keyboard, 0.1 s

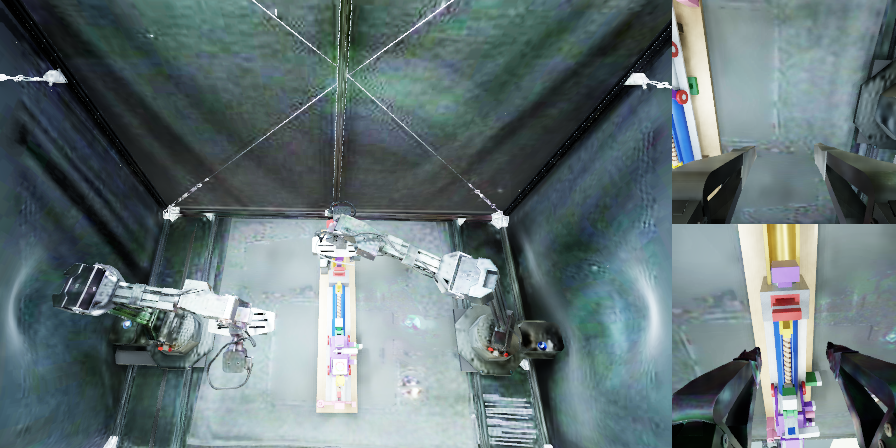R 34 994 384, 1 100 0, 100 -1 -1, 49. L -195 980 195, 2 100 0, -100 2 -1, 50. Camera 1216, 2 89 45, 100 -2 0

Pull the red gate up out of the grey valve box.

-
